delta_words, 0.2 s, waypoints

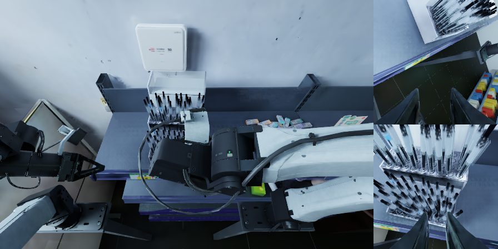R 10 380 238, -16 60 78, 98 2 18, 23. L -258 440 186, 73 65 22, 67 -63 -38, 39. Camera 576, 0 79 61, 100 0 0

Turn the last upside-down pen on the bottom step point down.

R right 67 up 26 away 6 tipnear 5 ccw 8 tipright 4 open 9 L right 0 tipaway 0 open 1
